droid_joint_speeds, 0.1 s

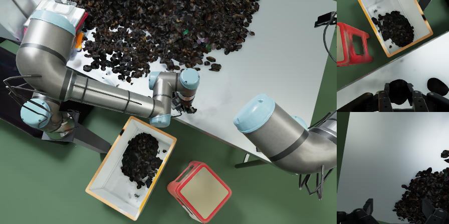R joints 45 -126 111 -95 -70 -42, 375 -616 422, 47 2 -88, -2 100 1, 88. L joints 0 -60 92 -122 -90 -39, 128 -93 71, 0 0 -100, 78 63 0, 34. Camera -234 -26 1009, 33 1 -94, 7 -100 1

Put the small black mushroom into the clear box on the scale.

[0.00, 0.00, 0.00, 0.00, 0.00, 0.00, 0.00, 0.01, -0.04, -0.01, 0.04, 0.00, 0.01, 0.60]
